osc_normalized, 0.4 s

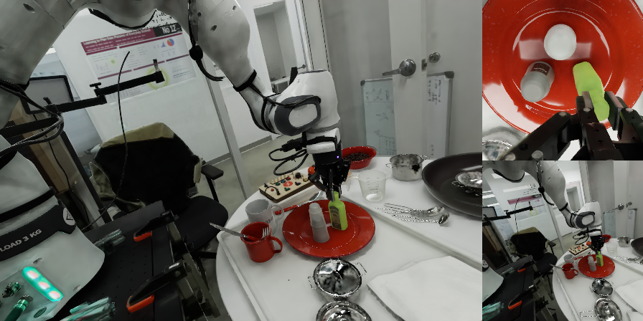R 637 -5 118, 1 0 -100, 100 -2 1, 19. Camera 246 -479 507, 29 89 -34, 88 -39 -28

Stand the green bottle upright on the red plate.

[0.007, 0.001, -0.007, 0.000, 0.000, 0.000, 0.86]
